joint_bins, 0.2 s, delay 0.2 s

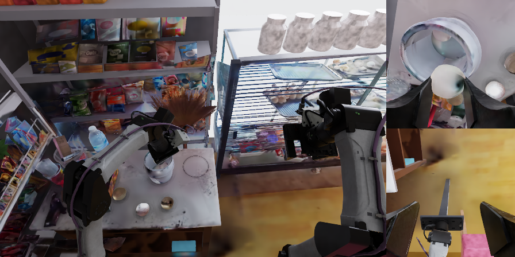R joints -12 86 110 -88 -6 -10, 271 -356 304, 45 1 -89, 0 -100 -1, 87. L joints -28 113 106 -65 0 36, 386 131 151, 28 -14 -95, -87 -46 -19, 41. Camera -106 -11 825, 70 0 -71, -2 -100 -1

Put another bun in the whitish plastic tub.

128 128 128 128 128 128 255 131 130 130 129 128 131 109
